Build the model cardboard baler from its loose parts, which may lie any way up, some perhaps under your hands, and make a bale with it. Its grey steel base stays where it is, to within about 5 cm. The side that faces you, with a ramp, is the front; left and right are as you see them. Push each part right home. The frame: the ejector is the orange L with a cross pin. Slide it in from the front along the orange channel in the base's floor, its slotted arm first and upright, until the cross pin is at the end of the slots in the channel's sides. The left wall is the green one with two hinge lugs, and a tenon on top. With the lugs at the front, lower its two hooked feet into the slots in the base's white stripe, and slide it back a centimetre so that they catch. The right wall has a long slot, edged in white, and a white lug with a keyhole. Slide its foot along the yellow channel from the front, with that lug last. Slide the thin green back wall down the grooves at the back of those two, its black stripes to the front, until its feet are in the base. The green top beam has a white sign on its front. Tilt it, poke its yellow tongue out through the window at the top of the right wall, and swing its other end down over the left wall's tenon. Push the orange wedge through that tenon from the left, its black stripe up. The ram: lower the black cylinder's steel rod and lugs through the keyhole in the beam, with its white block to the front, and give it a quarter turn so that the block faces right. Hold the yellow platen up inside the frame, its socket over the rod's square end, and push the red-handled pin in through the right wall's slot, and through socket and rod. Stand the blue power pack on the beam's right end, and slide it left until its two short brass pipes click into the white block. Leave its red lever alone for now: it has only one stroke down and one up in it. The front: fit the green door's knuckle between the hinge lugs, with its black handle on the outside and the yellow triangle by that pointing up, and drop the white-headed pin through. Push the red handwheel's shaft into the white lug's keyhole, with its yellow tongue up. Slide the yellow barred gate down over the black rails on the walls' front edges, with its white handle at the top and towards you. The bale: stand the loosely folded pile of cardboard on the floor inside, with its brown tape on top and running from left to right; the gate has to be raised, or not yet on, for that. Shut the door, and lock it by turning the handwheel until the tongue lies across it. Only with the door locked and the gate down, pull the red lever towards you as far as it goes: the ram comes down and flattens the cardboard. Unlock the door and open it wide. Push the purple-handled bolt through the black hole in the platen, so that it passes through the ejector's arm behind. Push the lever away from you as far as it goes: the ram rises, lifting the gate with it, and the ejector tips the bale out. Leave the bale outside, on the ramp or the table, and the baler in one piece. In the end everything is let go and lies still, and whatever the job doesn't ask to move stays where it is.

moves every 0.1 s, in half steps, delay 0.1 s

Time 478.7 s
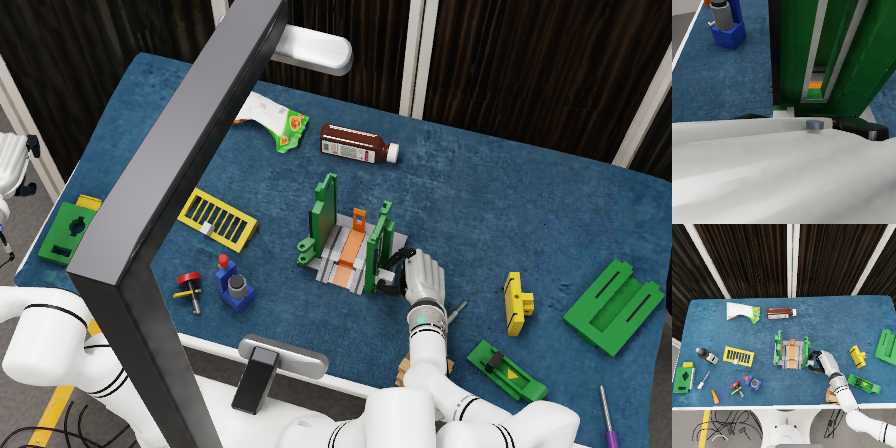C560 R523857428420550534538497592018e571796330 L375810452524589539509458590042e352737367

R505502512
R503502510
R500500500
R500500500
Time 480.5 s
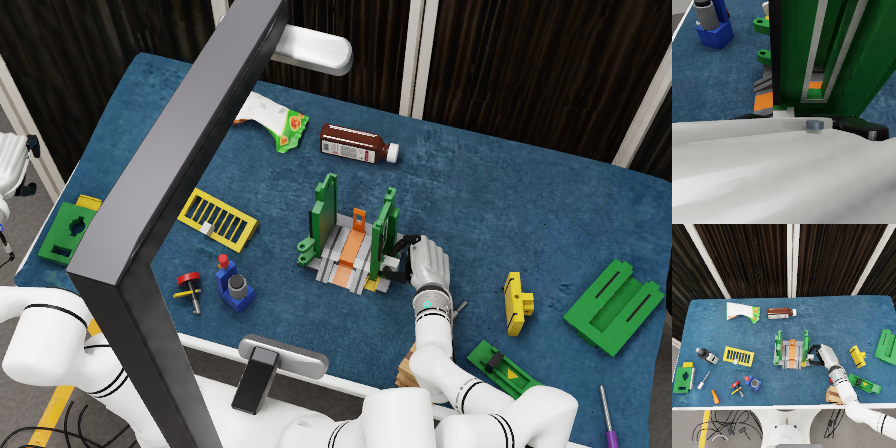C560 R525857434420550534538498593018e571795335 L375810452524589539509458590042e352737367

R503500506
R503500508
R505500511
R505500511
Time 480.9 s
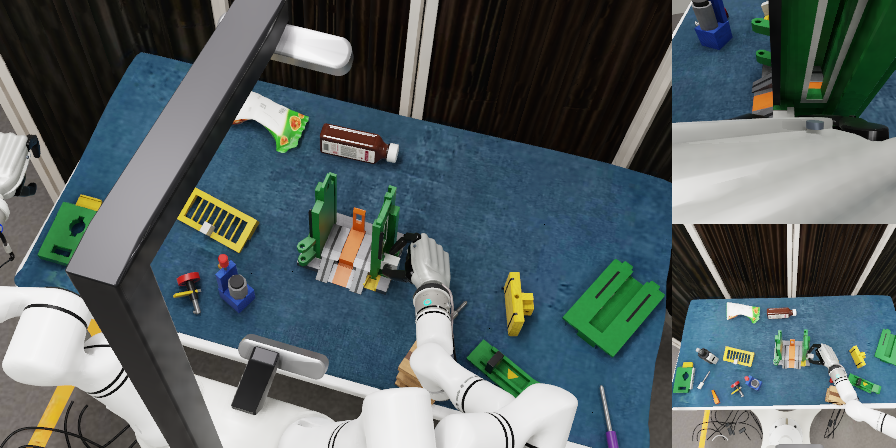C560 R525857435420550533537498593018e571795336 L375810452524589539509458590042e352737367

R500500500
R500500500
hold
hold
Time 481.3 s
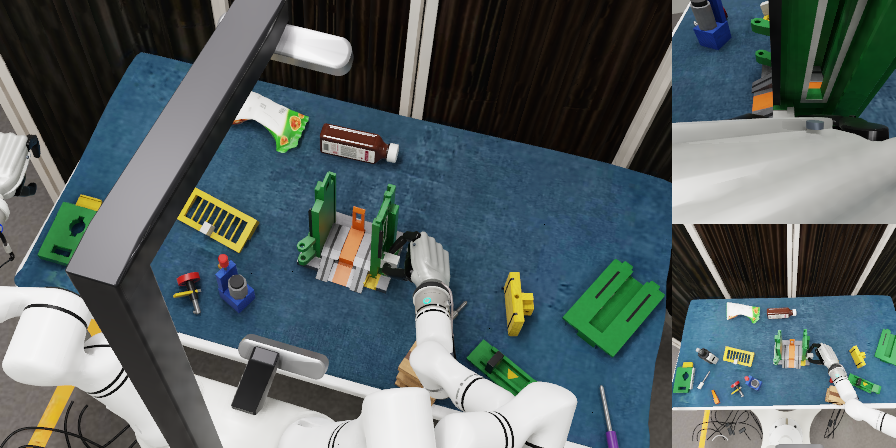C560 R525857436420550533537497593018e571795336 L375810452524589539509458590042e352737367

hold
R502500500500500500516
R502500500500500500516
R502500500500500500513
hold
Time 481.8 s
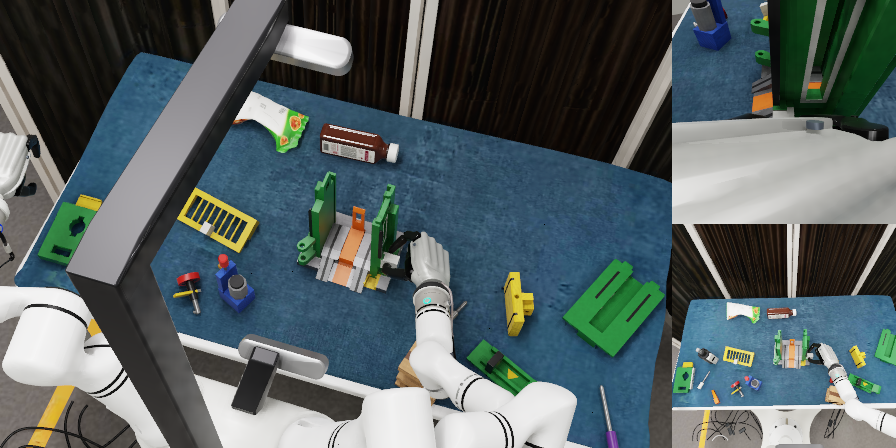C560 R525857436420550534537498593022e571795336 L375810452524589539509458590043e352737367

hold
hold
hold
R510494497
R521488492
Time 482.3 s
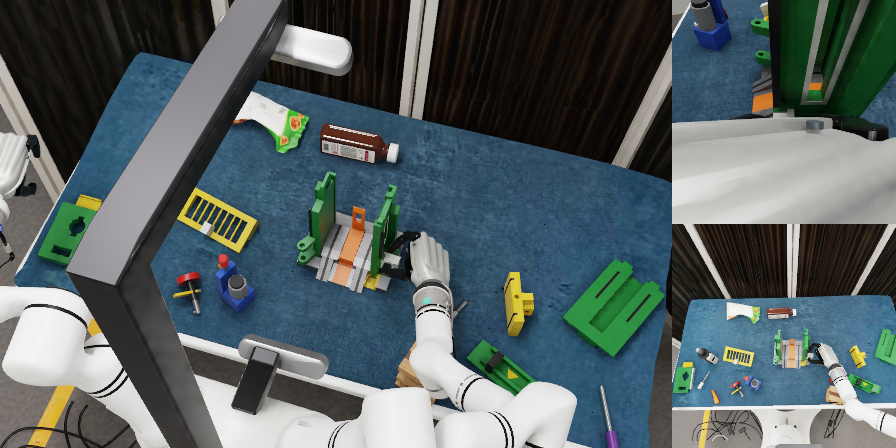C560 R525857436420550533537498593023e571794336 L375810452524589539509458590043e352737367

R537478485
R546472480
R561474475498504496519
R565478472495506493519
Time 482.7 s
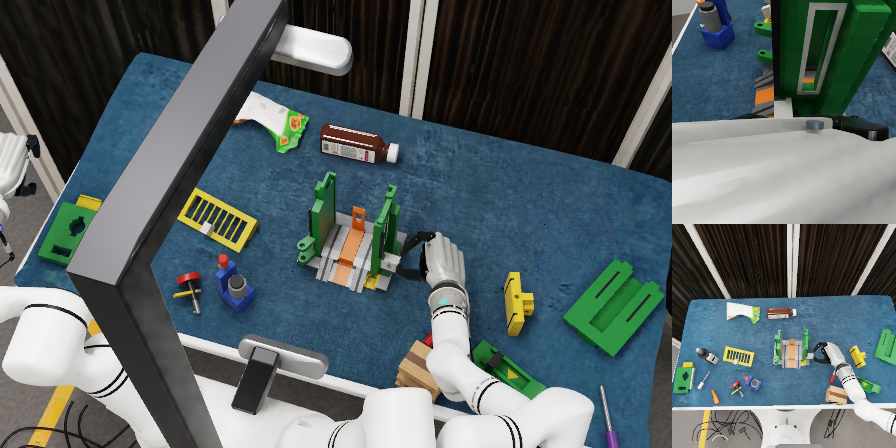C560 R533852433420550534538497593027e576789332 L375810452524589539509458590043e352737367

R567480472493506491511
R567482474493506491500
R569488472495508491500
R571492470495508491500
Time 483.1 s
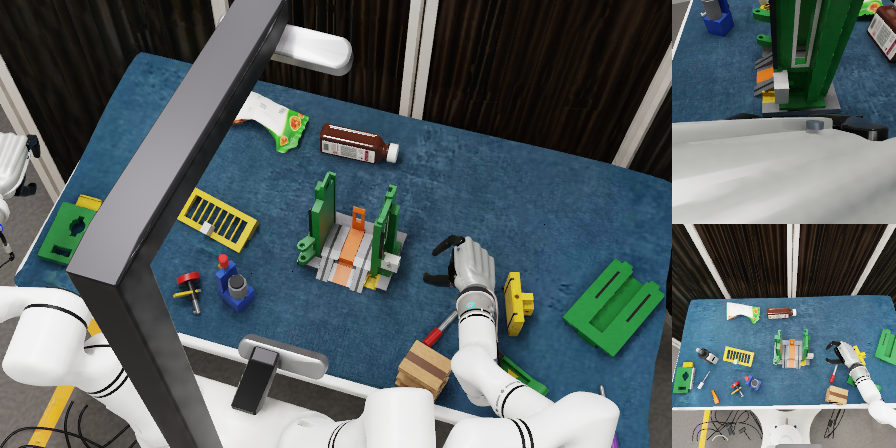C560 R546848428424556535541499591038e581780327 L375810452524589539509458590043e352737367

R546496480496506496500
R546496480496504496500
R555496475495504493500e509464485
R575496471493508489500e510458483
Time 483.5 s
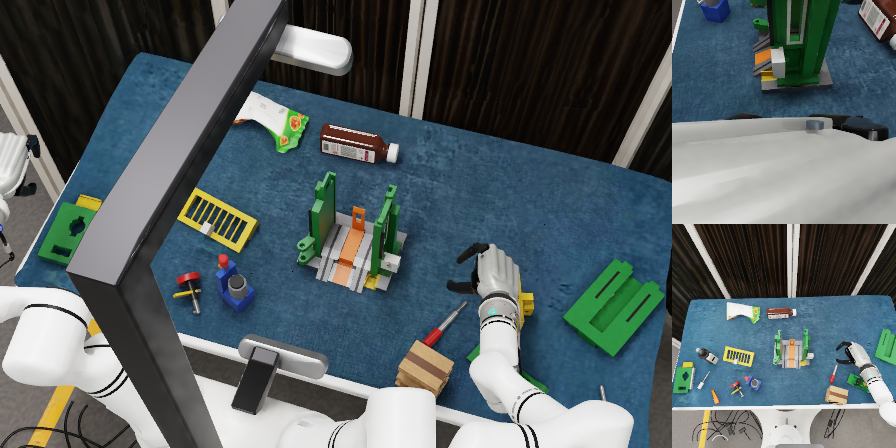C560 R556847423428559536545500589038e583774323 L375810452524589539509458590043e352737367

R550500481495506493500
R548502480494506495500
R559502475495504493500
R577500471495508491500
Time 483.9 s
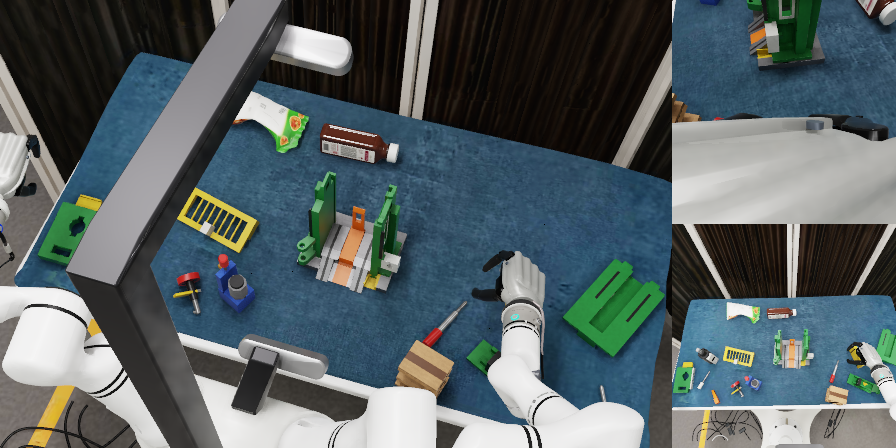C560 R567847419432564536548501588038e584769320 L375810452524589539509458590043e352737367

R552500479497506494500
R548502480497504494500
R556502477495504493500
R575504471493508491500
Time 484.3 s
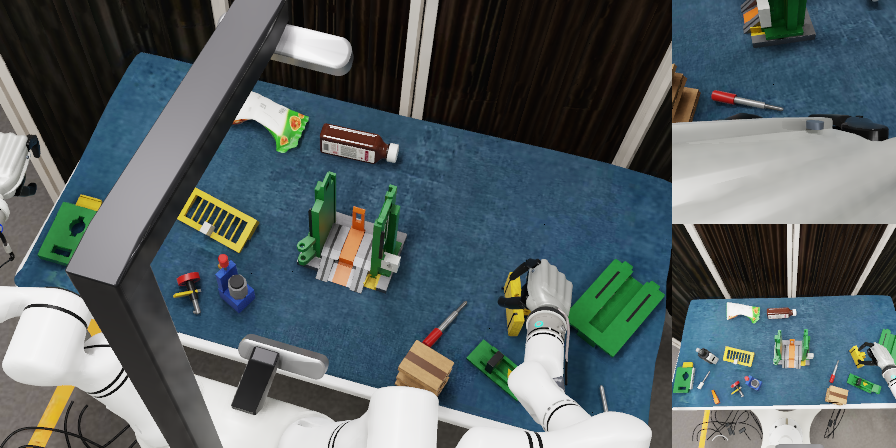C560 R578847415436568537551501586038e584765316 L375810452524589539509458590043e352737367

R550502481497506494500
R548504482497506494500
R556506477495506493500
R573508473493508491500
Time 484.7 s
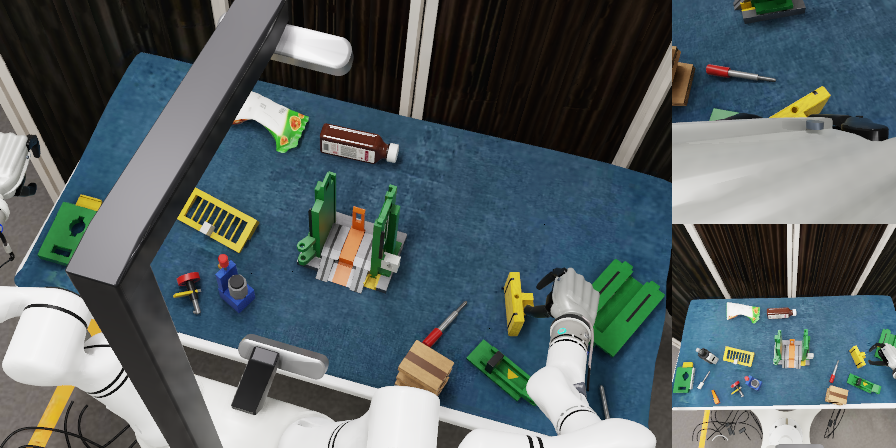C560 R589848411441572537555502584038e584764314 L375810452524589539509458590043e352737367

R550506481495504493500
R548506482495504493500
R558510479495506491500
R573512473495510491500
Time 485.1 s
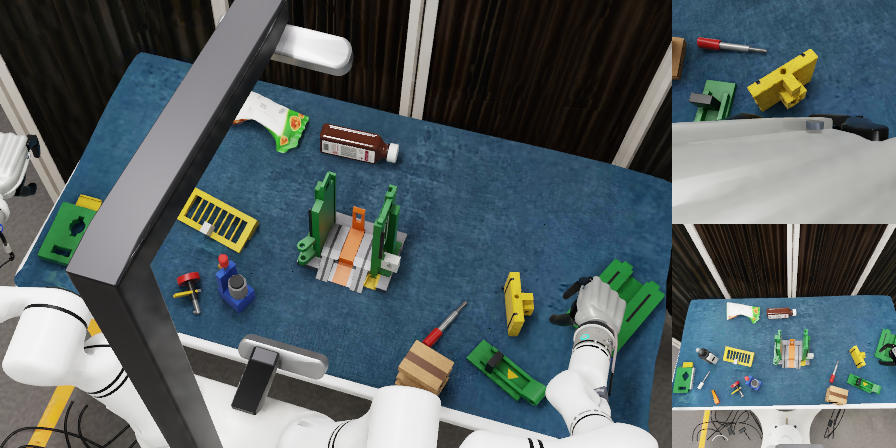C560 R601849407446576537558502581038e584763312 L375810452524589539509458590043e352737367

R546510482496506496500e500498502
R542516484495506493500e501500510
R554522481491506489500
R562522480493508489500
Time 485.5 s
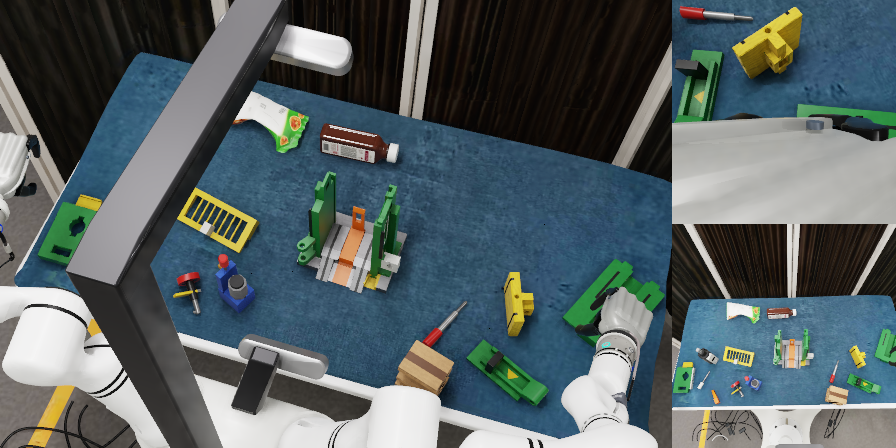C560 R612851403452580537562501578038e584763313 L375810452524589539509458590043e352737367

R535518487495504493500
R520526496494506495500
R518532500495506493500
R514532501495506493500
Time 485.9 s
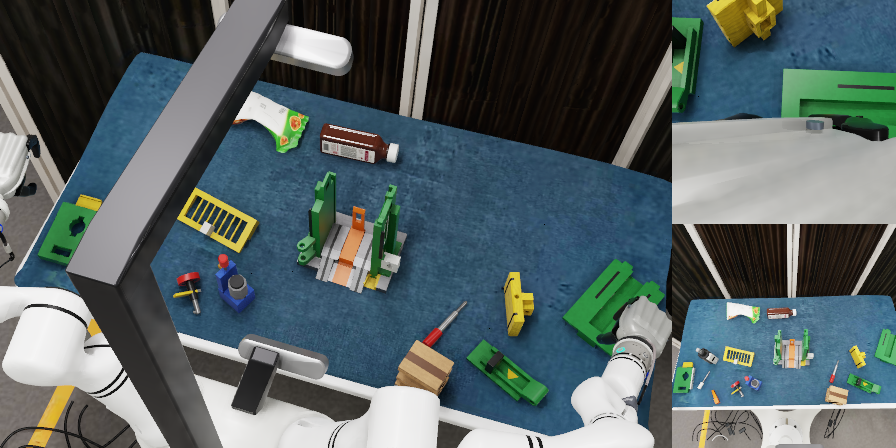C560 R621855401459584535566501575038e584765315 L375810452524589539509458590043e352737367

R510526501496504496500
R504514502
R498514502498502500500
R493516505
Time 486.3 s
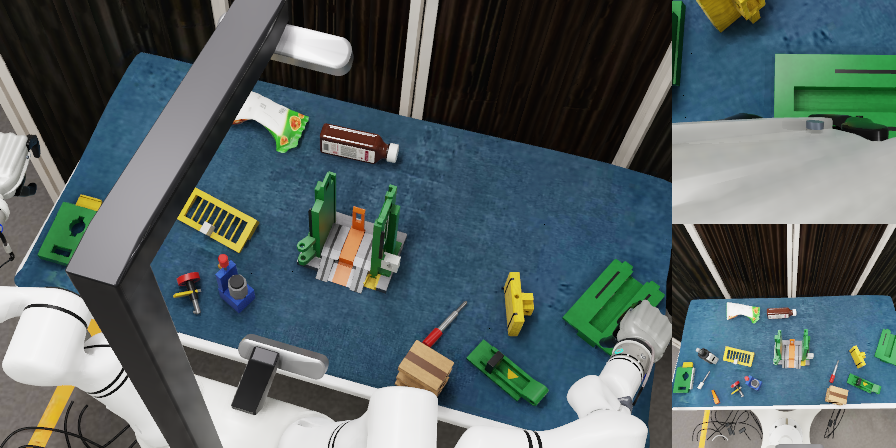C560 R623859401462586535568500573038e584768318 L375810452524589539509458590043e352737367

R491518507
R493516505
R493516505
R491516505498500498500
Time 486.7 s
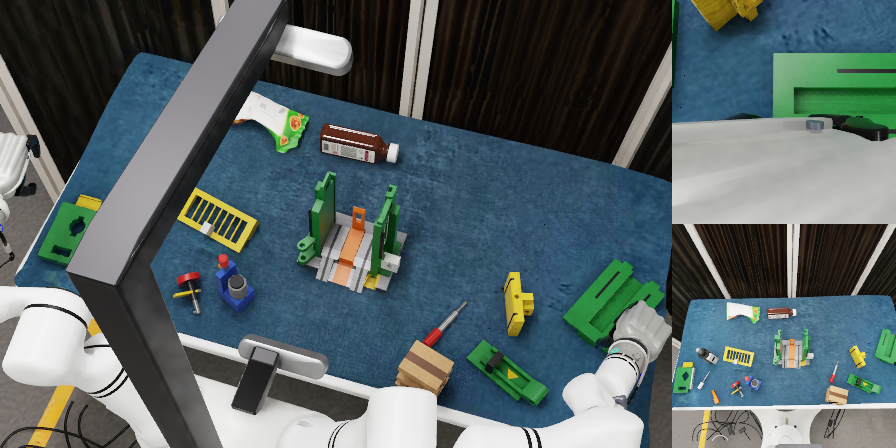C560 R622862402462586534569501573038e584770320 L375810452524589539509458590043e352737367

R494512503
R494506501
R496502502
R496502500
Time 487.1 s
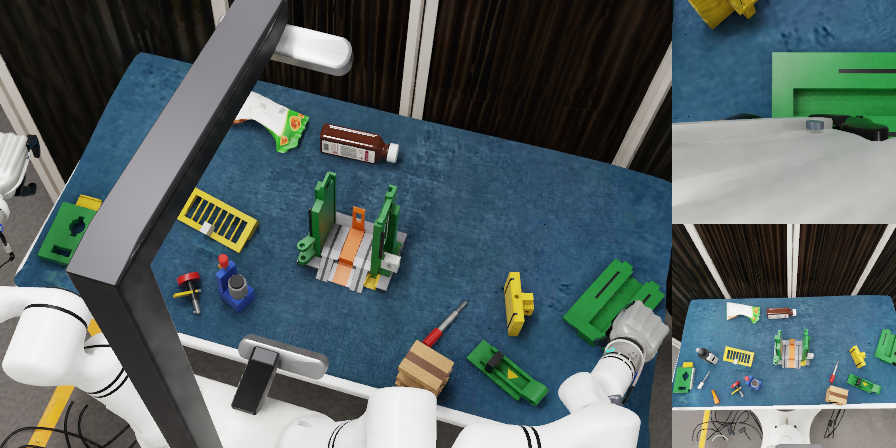C560 R622863402464587534569501572038e584771321 L375810452524589539509458590043e352737367

R496502500
R496504500
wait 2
R494514503
R487526509
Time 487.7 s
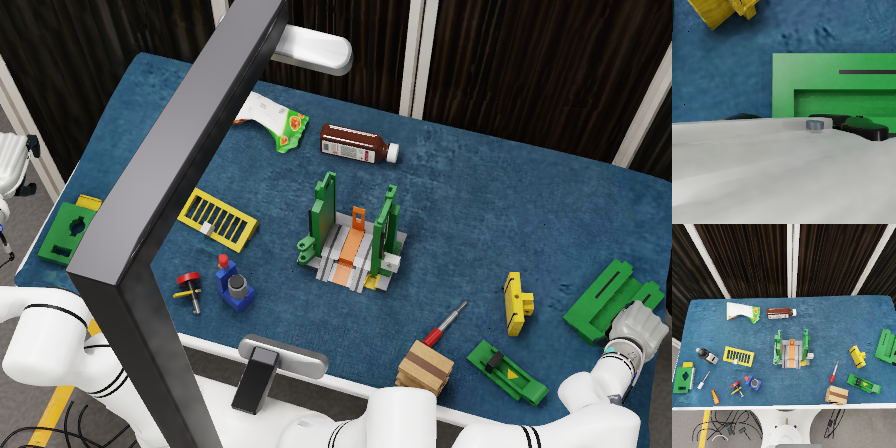C560 R622863402463587534569500572038e583771321 L375810452524589539509458590043e352737367

R483530510
R485526511
R491522507
R491518507
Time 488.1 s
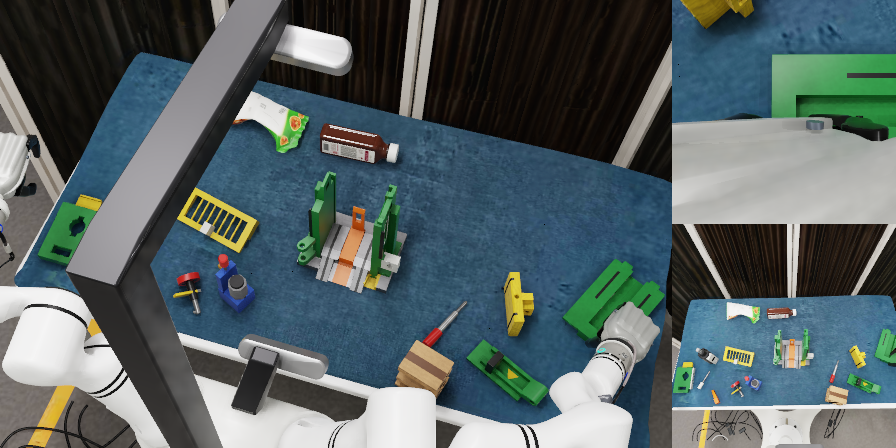C560 R620868404463587534569501572038e582775323 L375810452524589539509458590043e352737367

R491516507
R491514507
R491514505
R491514505
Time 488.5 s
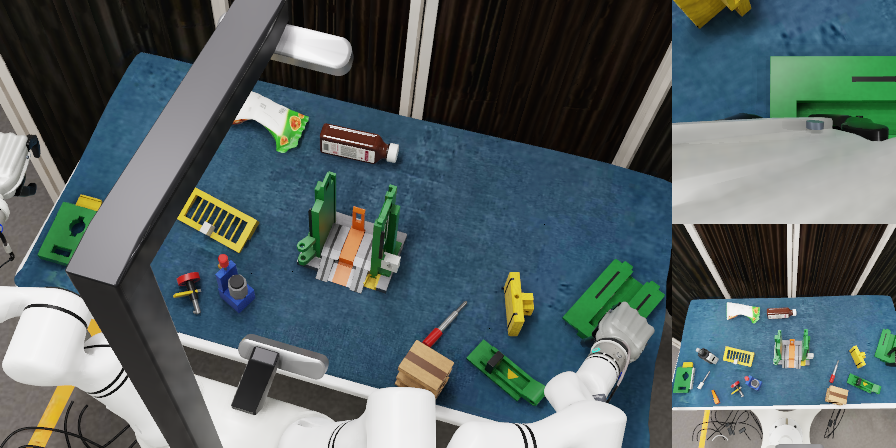C560 R618871405463587534569501572038e582778324 L375810452524589539509458590043e352737367

R496510504
R498506502500500500465
R498502500500500500465
R496502502500500500485
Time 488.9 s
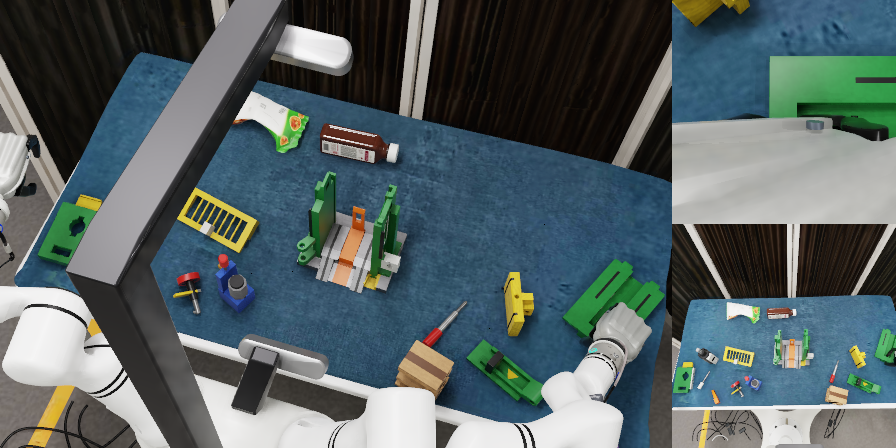C560 R618872406464587534569501572024e581779325 L375810452524589539509458590043e352737367

R498502502500500500488
R498500502500500500488
R496500500500498500488
R496500500
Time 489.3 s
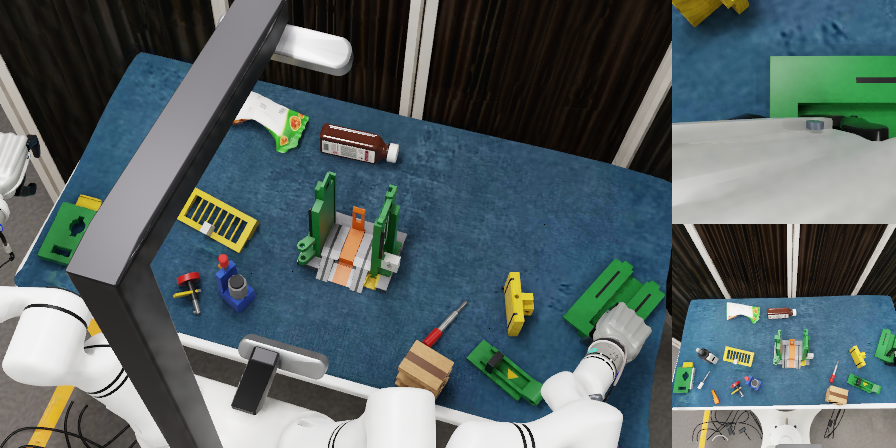C560 R618872406464587534569500572023e581779325 L375810452524589539509458590043e352737367

R498502500
hold
hold
hold
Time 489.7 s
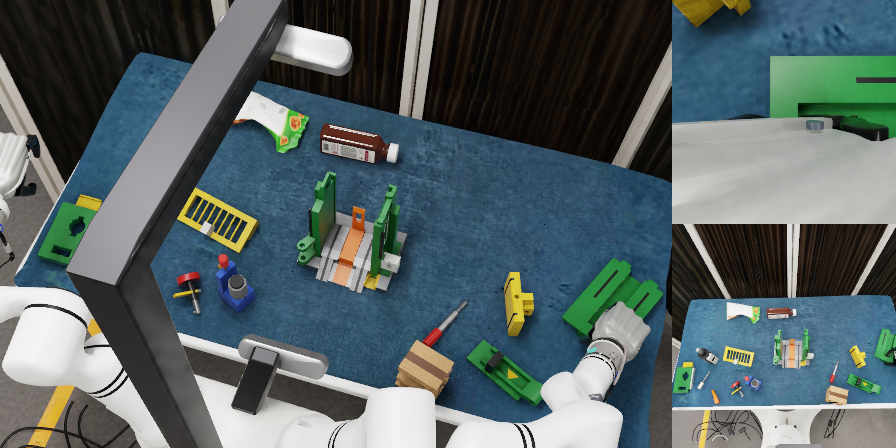C560 R618872406464587534568500573023e581779325 L375810452524589539509458590043e352738367

hold
R500472500 L515490511509500495513
R500444500 L528482521517502492513
R511438507508510501490 L548474528517504490509
R519450514514518501490 L557470531515506489505
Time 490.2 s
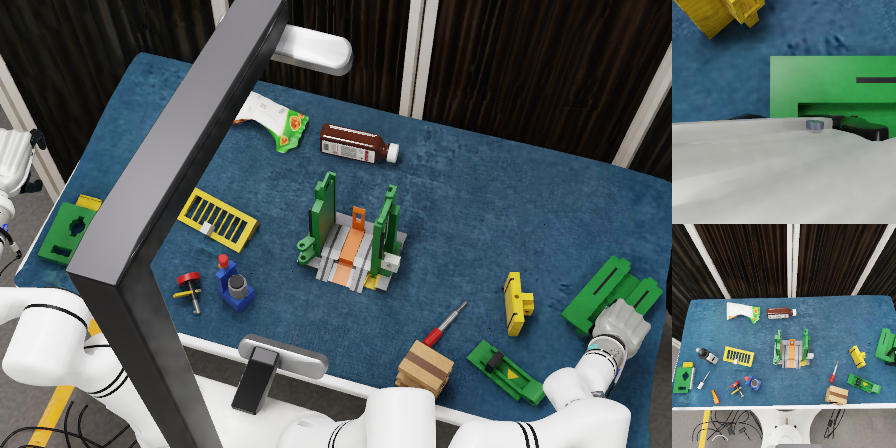C560 R617867406463586534569501572023e583774324 L378808455527585545508452587051e352741367

R512464517516518501490 L565466534513506489500
R509474513510510501490 L538480520509504493500
R514470519512512501490 L543482518507504493500
R518462528514516503490 L552480525505504492500
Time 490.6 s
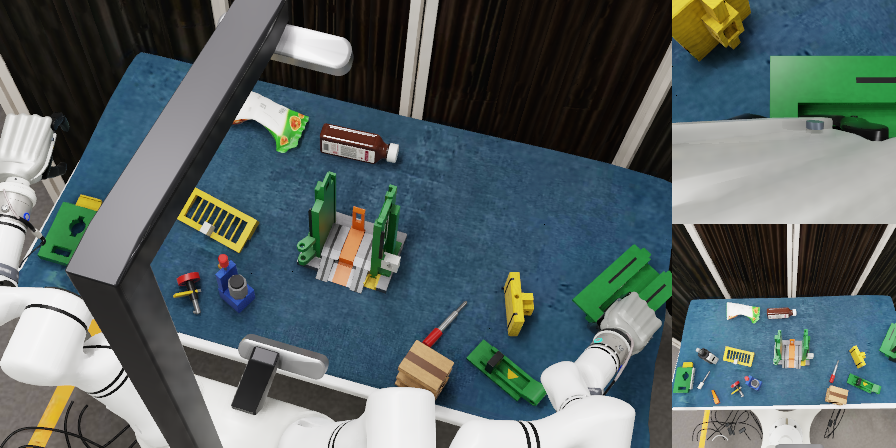C560 R619861408466582545576496564023e583772324 L388803460533580550508445583052e351746371

R521450538518520504490 L569472531507506489500
R512466527512512503490 L546482520505504492500
R514462527510512503490 L547486518503504492500
R515452534511516507490 L554484525501504492500
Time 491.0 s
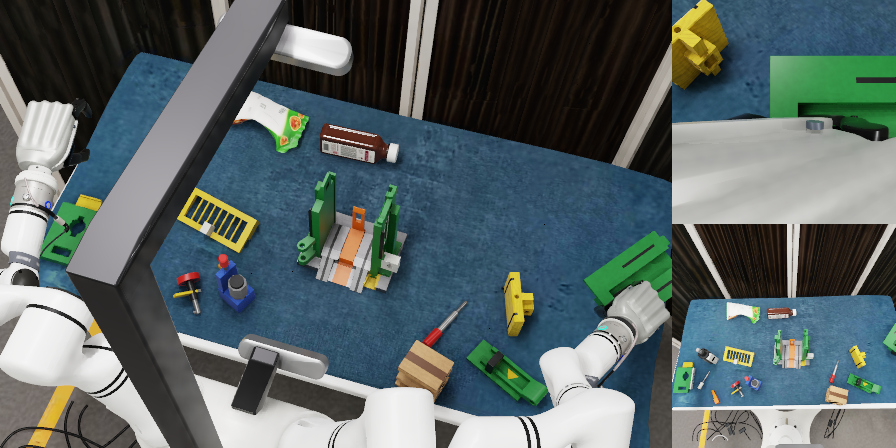C560 R622854413469577556583494555023e583771326 L398799464538577551507442581052e352750376

R518438546515518507490 L571478531501506488500
R511458531510512505490 L549486519501504492500
R507460529509512507490 L549488519499504490500
R507452533511516511490 L558490525497504488500
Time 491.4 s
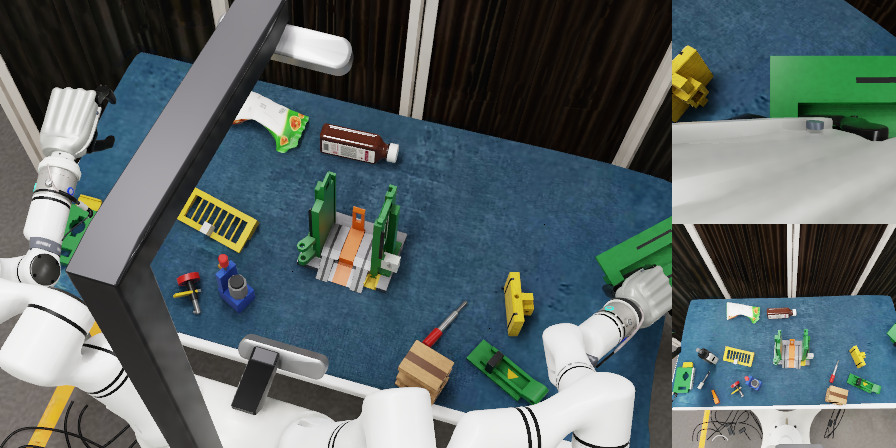C560 R625846419471571564589495545023e584767330 L408797469544574550506442581052e355753382

R508438541513518511490 L574484529497506486500
R505456529509510507490 L551490517497504492500
R498462522507510511490 L551492517495504491500
R494458520509514515490 L560496522493504487500
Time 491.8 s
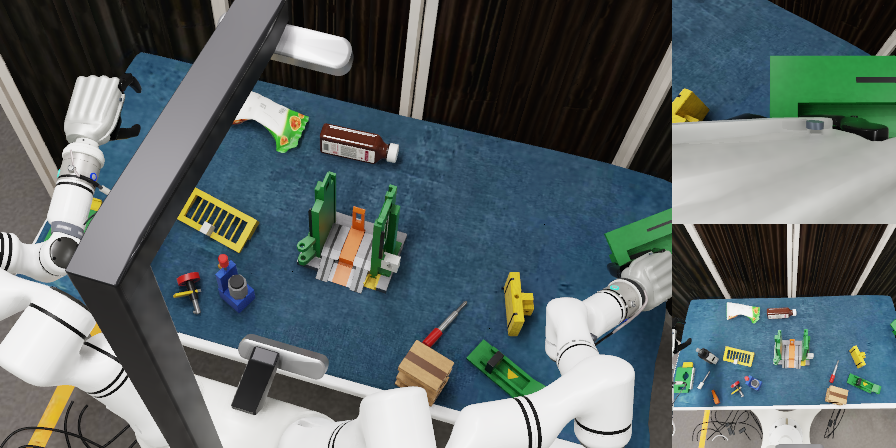C560 R626838424473564572593500536023e583762334 L419795474550572548504443582052e358756389

R491444529511516515490 L576492525493506485500
R496460520507510509490 L549496517495504489500
R489466513505508512490 L551496513493504489500
R481464508506510517490 L559498515489502487500
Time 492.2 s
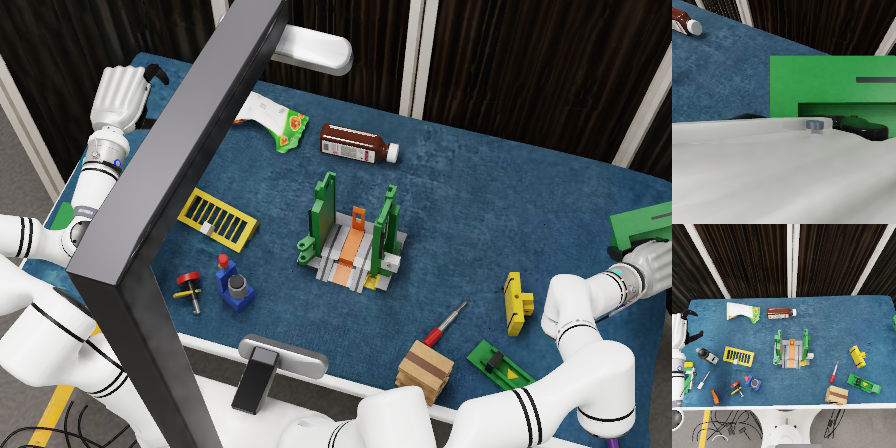C560 R624831428473558577596508527023e583757337 L430794477557570543502447585052e363758396

R477454514508512519490 L577494515489506485500
R487468511505508512490 L549494511493504491500
R482470504505508512490 L550498505493504491500
R472468501506510519490 L562498502491504489500
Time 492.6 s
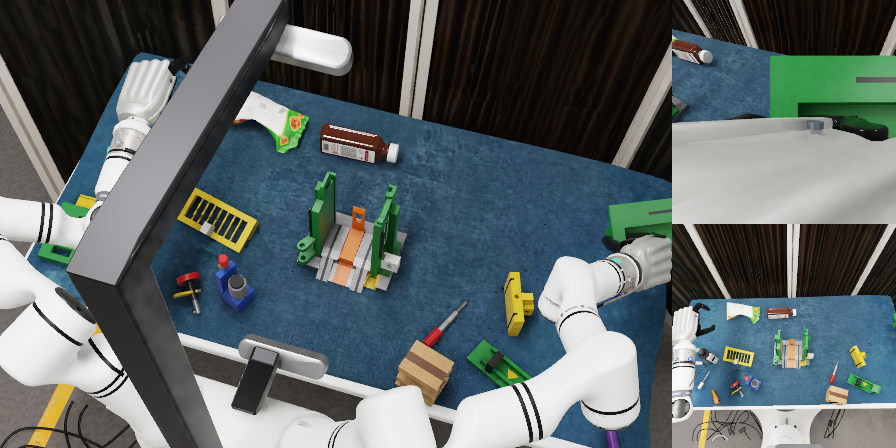C560 R620826429472551581596518521023e583751337 L441794480563568536500453588052e369759403

R464462503506510521490 L578496501489506487500
R478472502503506512490 L550496501493504491500
R474474500503506514490 L549496494495504493500
R462472495504508520490 L561496490493506493500
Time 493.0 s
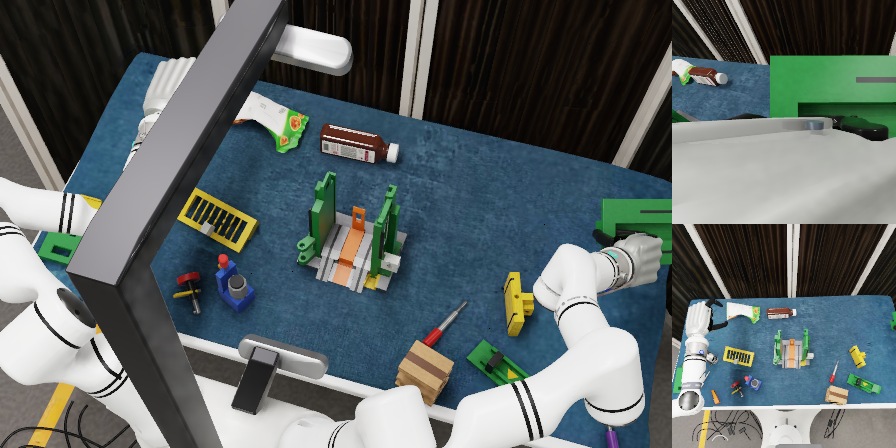C560 R615821429472545584594530516023e582746336 L453794480569566530500459591052e376760408

R452466496504508522490 L580492485491508491500
R470476497503504512490 L549494492494504495500
R468478497503504514490 L545494488494504497500
R455476492502506520490 L556494483494506497500
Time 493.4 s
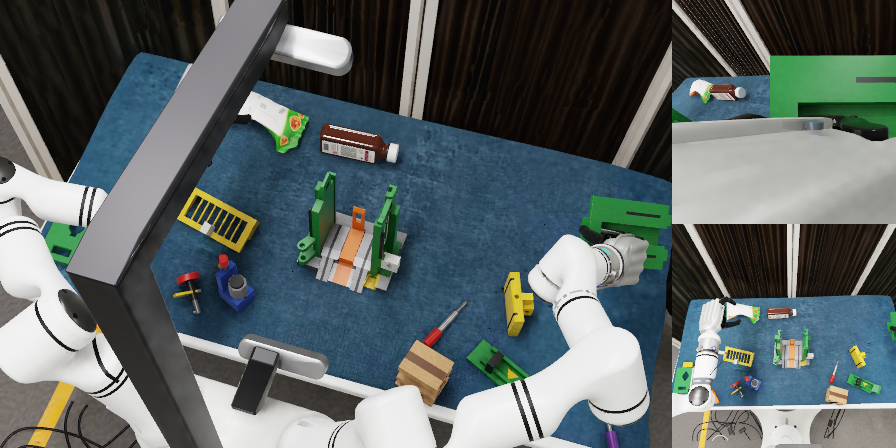C560 R607817427470540587590542512023e581740335 L465793477572565524502463593052e383761412

R445470491504506524490 L575490475495510493500
R466476495503502514490 L548494484496506496500
R464478495503502514490 L544494482496504498500
R451476491502504520490 L553492475494506499500
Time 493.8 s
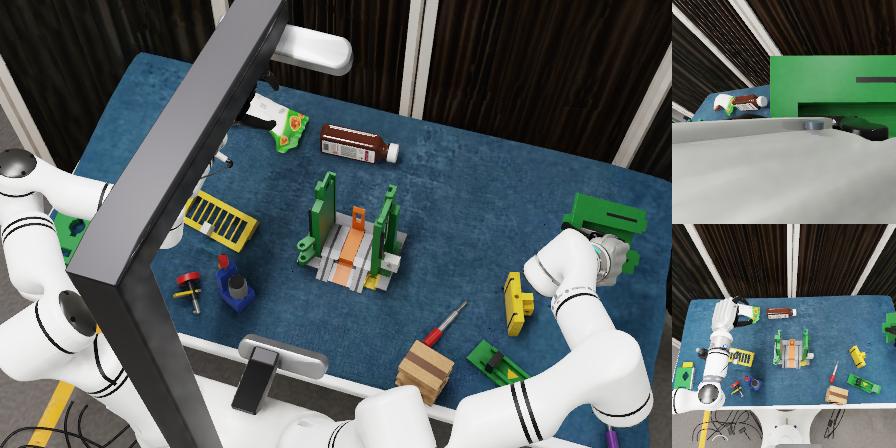C560 R598813426468534588584554510023e580736332 L475792473575564518506467594052e390761416

R436472492502504524490 L571490466494510497500
R462478495501502514490 L546492478496506498500
R460478496501502514490 L542494476496506500500
R446474497502502520490 L551492471496508502500
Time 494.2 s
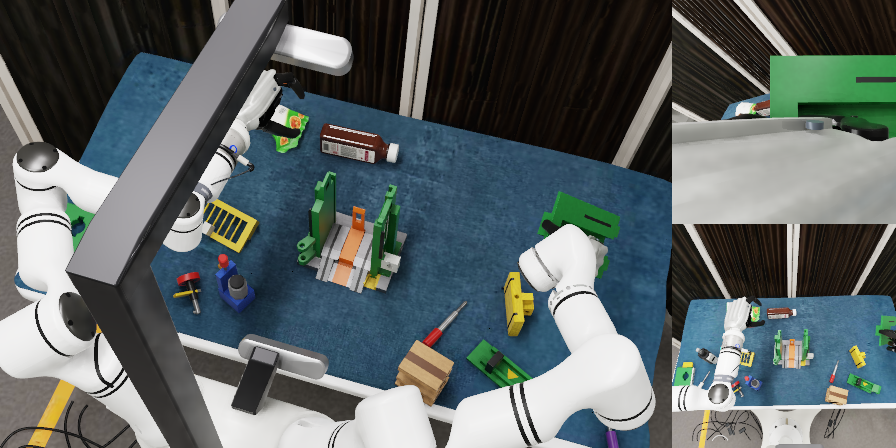C560 R589809425466529590576565508023e579732330 L486791468576564512510470595052e398760418

R430470498502500526490 L568490460496512502500
R458478498501500516490 L542494476498508500500
R460476500501500514490 L539496473498508500500
R445472503502500520490 L545496466496510504500
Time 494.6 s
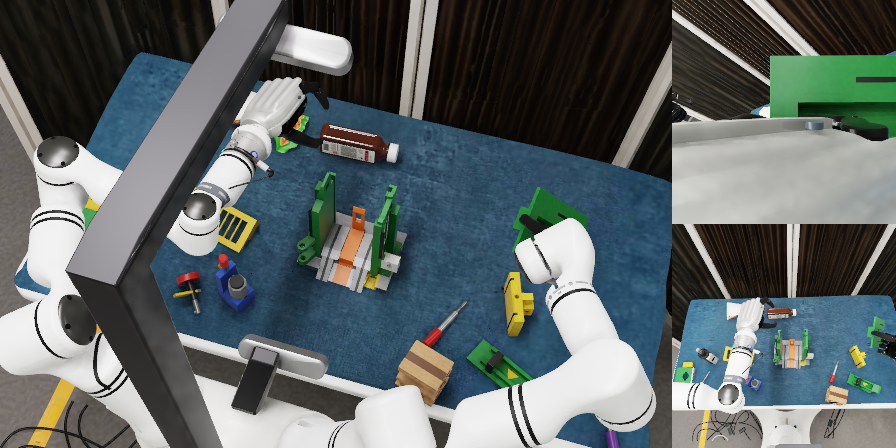C560 R578804424463523590566575508023e578729329 L496790462576565506516472595052e405759420

R431466508504498524490 L560494455494514503500e544480504
R453476504503498516490 L541494472496510502500
R455476504501498516490 L530500477496510502500
R447470509500498520490 L526502478496510504500
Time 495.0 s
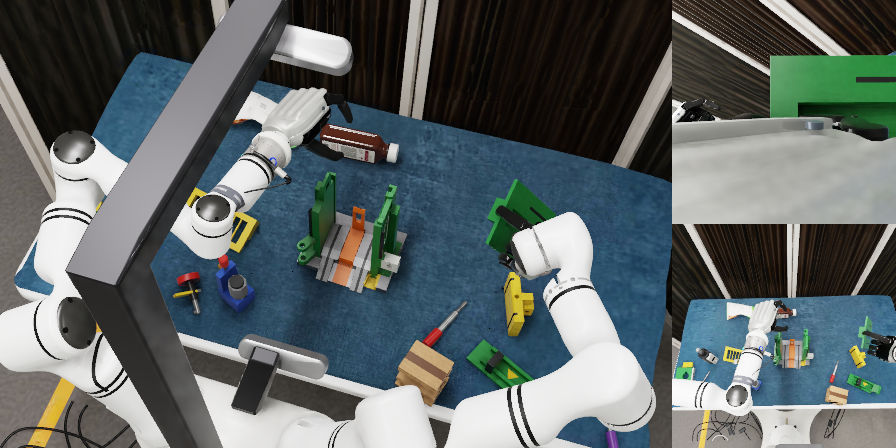C560 R567799425459516590554583510023e577728328 L504789455575567498524476594052e411757420

R434462516502496522490 L533502473496512504500
R453472512503496514490 L522500482498508502500
R453474512503494516490 L517506492
R446470517502494520490 L518512496498502502500
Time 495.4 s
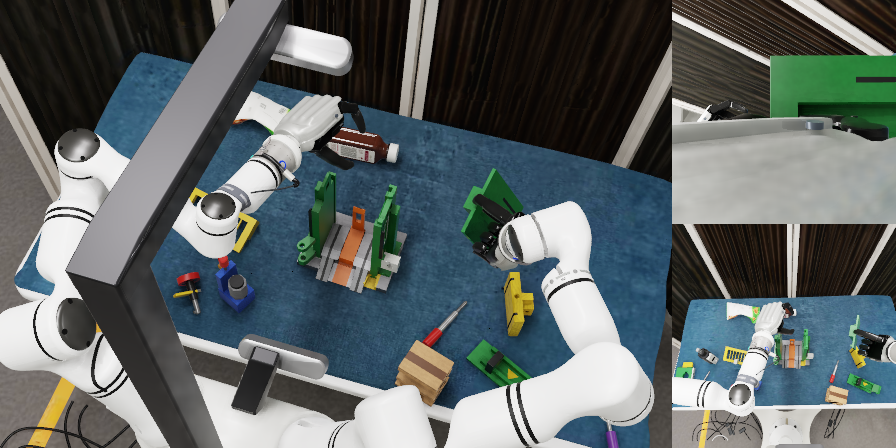C560 R557794427456510589543590511023e577728329 L509790451573568492530478593052e414756421

R434460524504494524490 L521516494
R452472516503494516490 L514512495
R454472518504492518490 L506506497
R450468523504490522490
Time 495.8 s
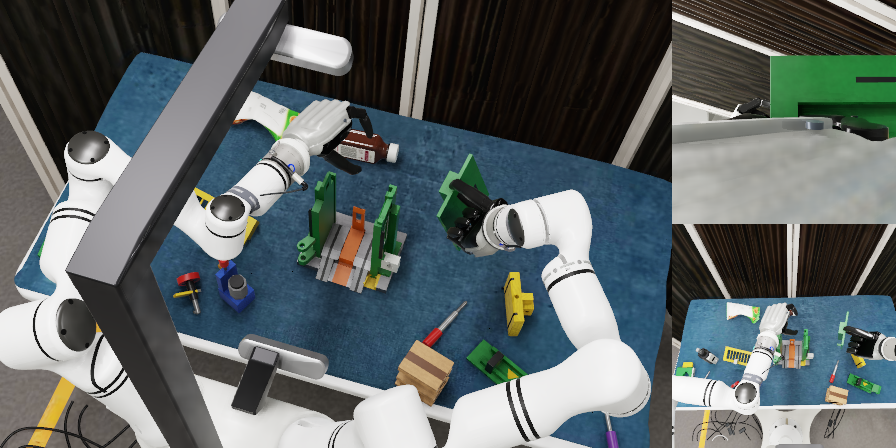C560 R547788430452502588530594514023e578731332 L512792451572568491531480593052e416757420

R439460529506488525490
R445464527506486525490
R452468524506486523490
R462474521504490520490
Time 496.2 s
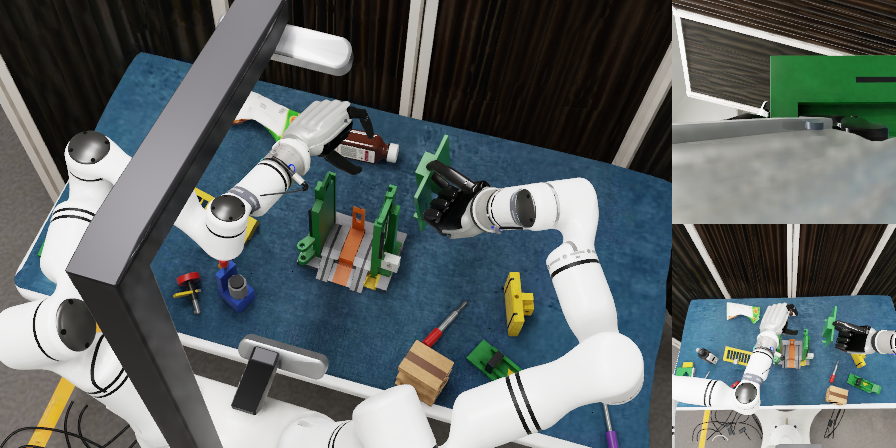C560 R537781435445491583513597519023e579735337 L512792451572568491531480593052e416757420

R468480515503492514490
R475484512503490514490
R477484512505488512490
R481486510505492512490
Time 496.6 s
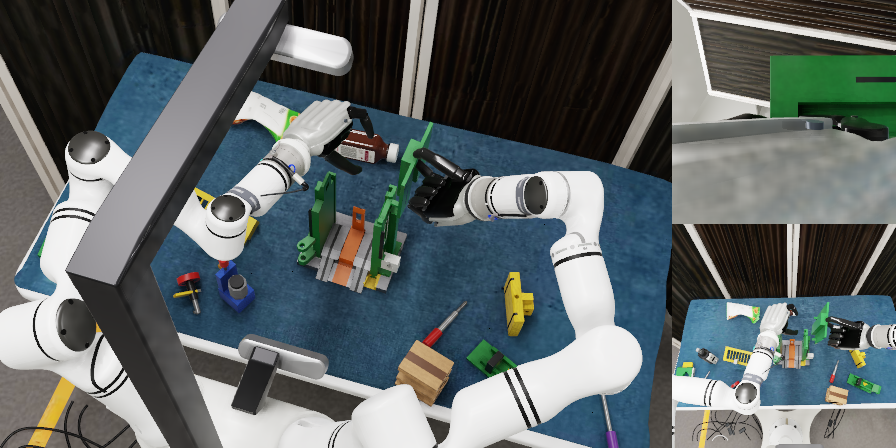C560 R532778438441483579502598522023e579740341 L512792451572568491531480593052e416757420

R483488508503492510490
R485490507503492510490
R487490507505492511490
R486490505505490512490
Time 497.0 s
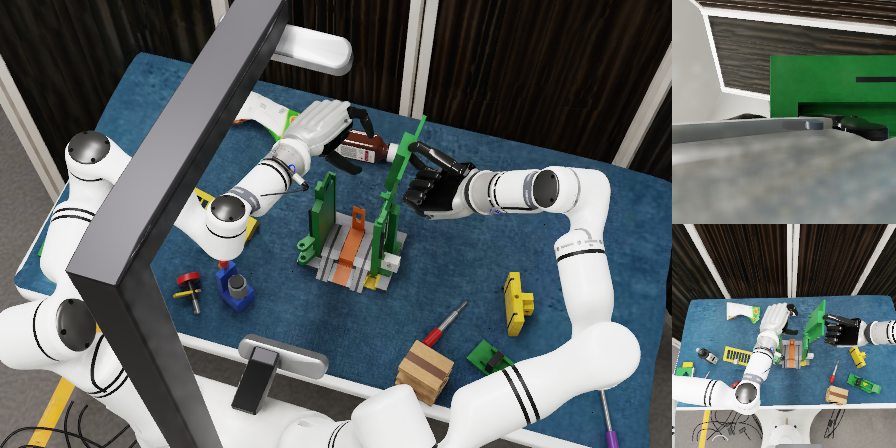C560 R529776440438477575494597524023e579744344 L512792451572568491531480593052e416757420

R489492505505490512490
R491494507505488514490
R491494505503492510490
R494496501
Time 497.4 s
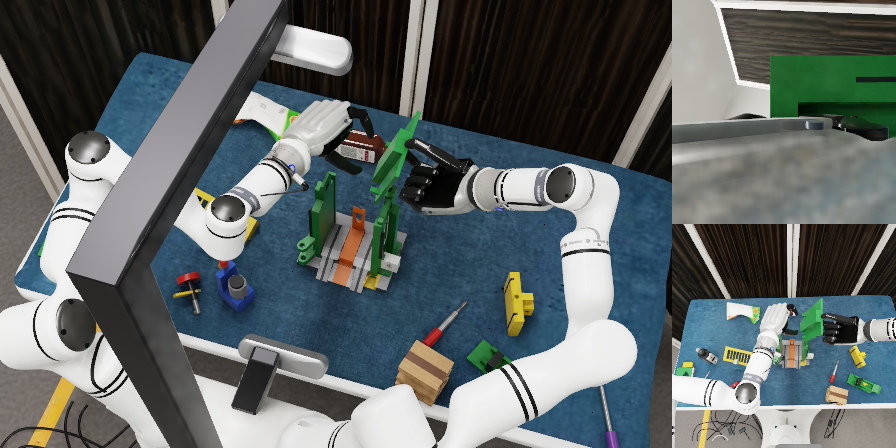C560 R528775441435470570484595527023e579749346 L512792451572568491531480593052e416757420

R494494499
R494494499
R496496500
R496496500
R496496500
R496496500
R496496500
R496496500
R496498500
hold
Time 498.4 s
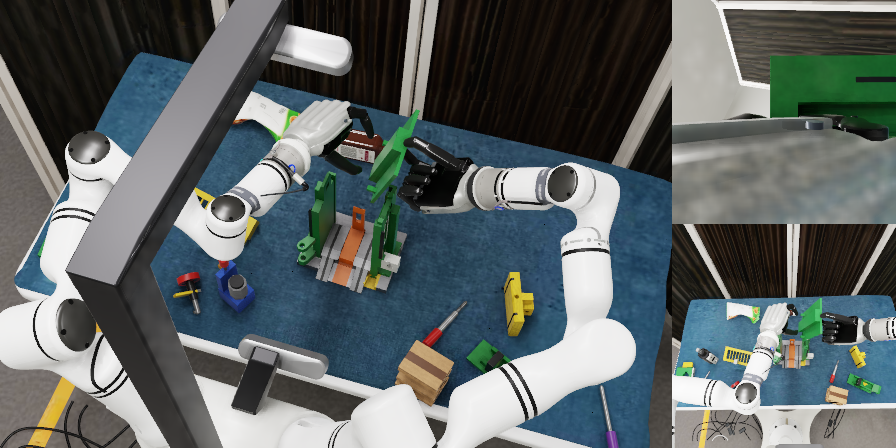C560 R527775441435469569483595527023e579749347 L512792451572568491531480593052e417757420

hold
L510510499500502500500
L518520500502504502500
L522526496
L520520496
L516516495
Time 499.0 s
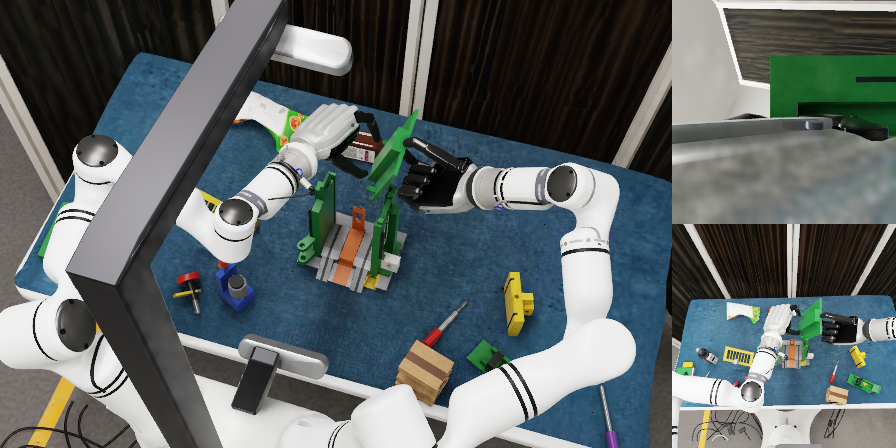C560 R527775441435469569483595527023e579749347 L515796451572569491532479592053e419759420

L512512497
L512512497
L512510497
L512510497
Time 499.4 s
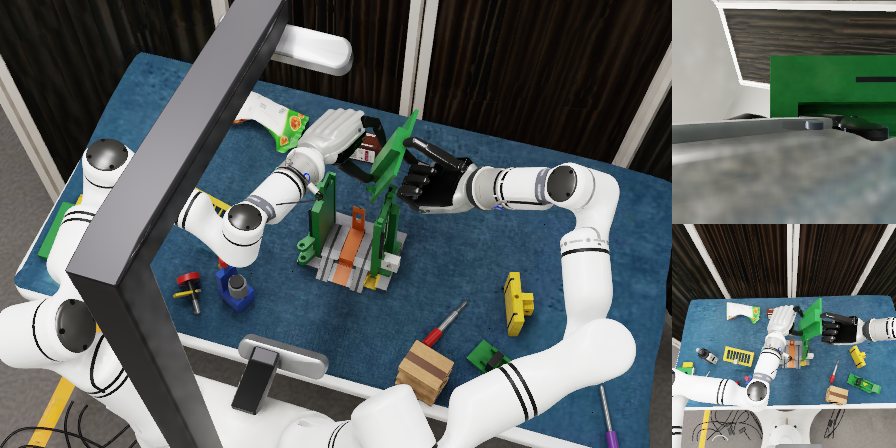C560 R527775441435469569483595527023e579749347 L518798450572569491532479592053e421761420

L510510497
L506508497500502502461
L504504498500502502461
L502500500500500500483
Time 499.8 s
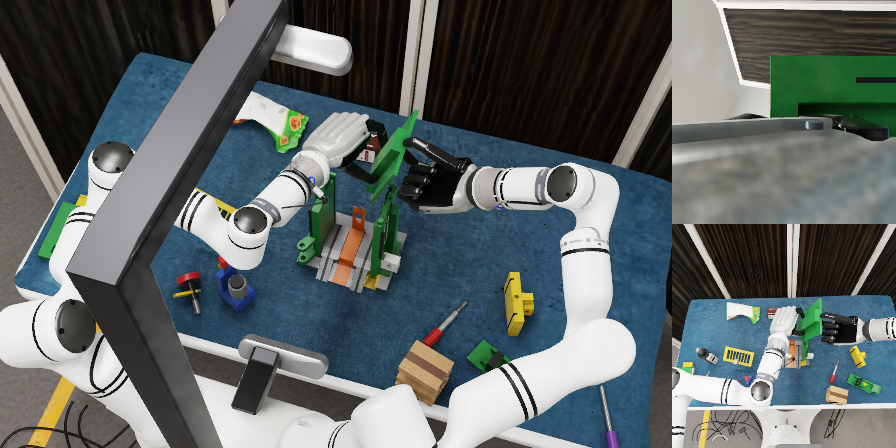C560 R527775441435469569483595527023e579749347 L519800450571570490533479592038e423762419

L502500498498500500483
L500500498498500500483
hold
hold
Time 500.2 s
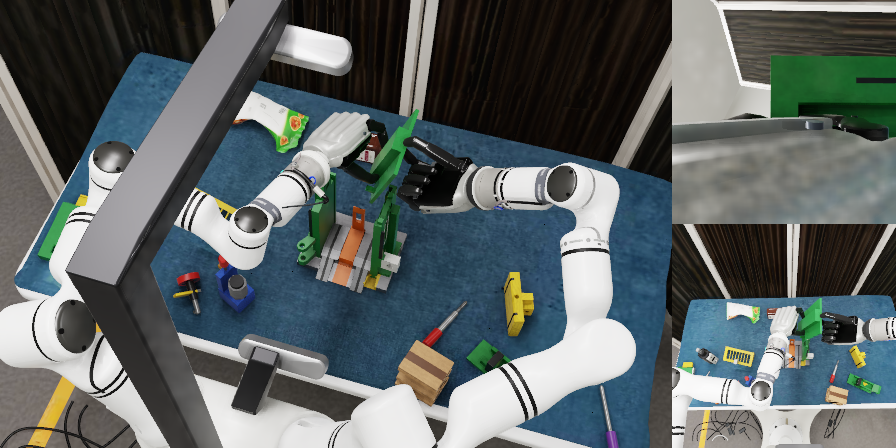C560 R527775441435469570483595527023e579749347 L519800450571570490533479592038e423762419

hold
hold
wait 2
R500500500500500500518 L488492495494504503490
R500500500500500500518 L477486490486508505490
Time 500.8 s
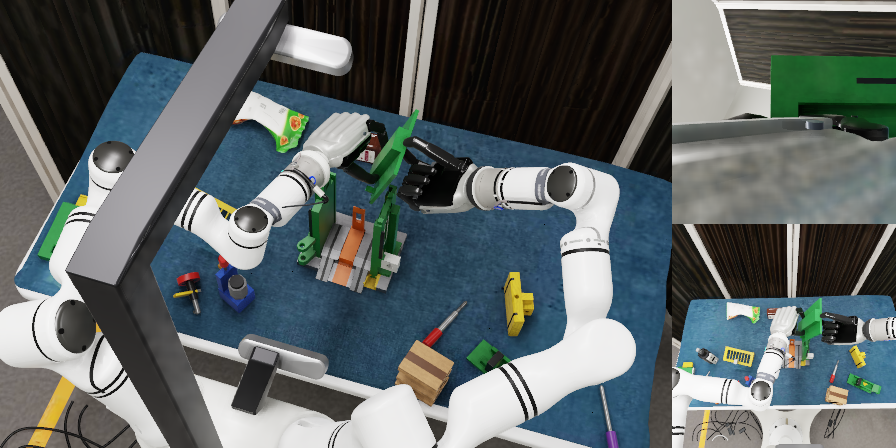C560 R527775441435469569483595527023e579749347 L519800450571570489534481592038e421760420

R511504493500502498513 L459472488479512506490
R520510484 L445458489479514508490
R521510486 L458462496488510505490
R524512482 L458462498491510505490
